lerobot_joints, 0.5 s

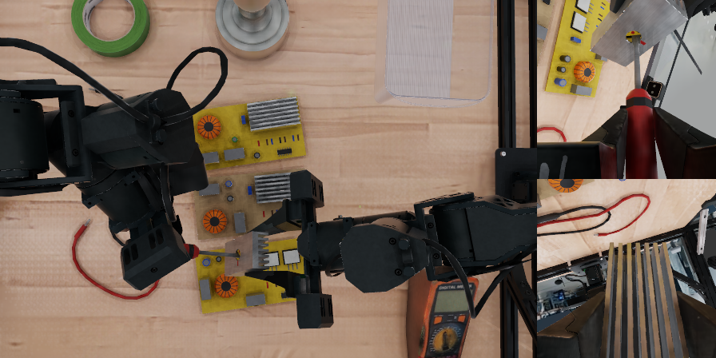R joints 11 90 46 18 0 -161, -83 -13 168, -17 88 -44, -95 -3 31, 44. L joints 7 93 74 -44 43 -35, -72 75 205, -63 -41 -66, -58 -31 75, 17. Camera -4 -11 704, 3 -4 -100, 1 -100 4
{"right_j1.pos": 10.6, "right_j2.pos": 90.2, "right_j3.pos": 46.0, "right_j4.pos": 18.3, "right_j5.pos": 0.0, "right_j6.pos": -161.1, "right_grip.pos": 55, "left_j1.pos": 6.9, "left_j2.pos": 93.2, "left_j3.pos": 74.4, "left_j4.pos": -43.9, "left_j5.pos": 42.9, "left_j6.pos": -35.4, "left_grip.pos": 21}

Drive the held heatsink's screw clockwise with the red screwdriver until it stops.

{"right_j1.pos": 10.9, "right_j2.pos": 90.1, "right_j3.pos": 45.9, "right_j4.pos": 18.3, "right_j5.pos": 0.0, "right_j6.pos": -161.1, "right_grip.pos": 0, "left_j1.pos": 0.4, "left_j2.pos": 95.7, "left_j3.pos": 84.9, "left_j4.pos": -55.8, "left_j5.pos": 26.1, "left_j6.pos": -21.4, "left_grip.pos": 0}
